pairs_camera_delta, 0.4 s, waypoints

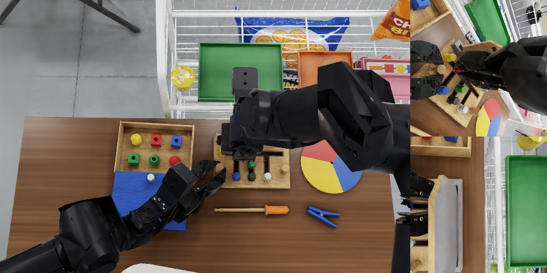R 70 33 1064, 0 20 98, 100 2 -1, 15. L 31 69 1049, 60 -38 70, 69 69 -22, 16. Camera 1070, 0 -31 -95

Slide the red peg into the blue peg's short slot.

R: position x=-2 y=+0 z=+0 rotation rx=-0.4 ry=+0.2 rz=+0.6 grip=-11 | L: position x=-4 y=+6 z=+6 rotation rx=-0.7 ry=-0.6 rz=+0.2 grip=-16
